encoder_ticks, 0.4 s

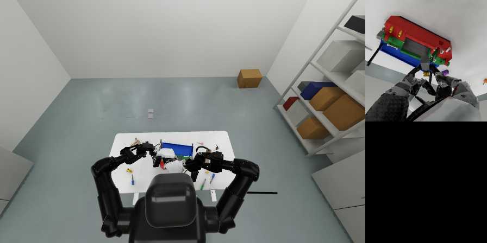R joints 111 -37 -4 112 -130 -1 33, 294 -15 237, 46 6 -89, -41 90 -15, 32, tips -1 122 194, 0 173 211, -15 121 160, -37 126 155, -59 132 151. L joints -93 30 13 -79 73 -10 -32, 336 -5 186, -45 -36 -82, 41 -90 16, 15, tips 6 110 200, 7 160 212, 18 115 159, 40 119 155, 62 123 151. Camera -51 -45 1141, 63 -3 -77, -3 -100 2
3310,1623,2005,3318,571,2034,2428,32,-1,122,194,0,173,211,-15,121,160,-37,126,155,-59,132,151,995,2385,2197,1144,2877,1931,1688,15,6,110,200,7,160,212,18,115,159,40,119,155,62,123,151

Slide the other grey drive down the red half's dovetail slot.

3310,1623,2005,3318,571,2034,2430,29,-1,122,194,0,173,211,-15,121,160,-37,126,155,-59,132,151,1002,2387,2193,1144,2879,1929,1688,0,6,110,200,7,160,212,18,115,159,40,119,155,62,123,151
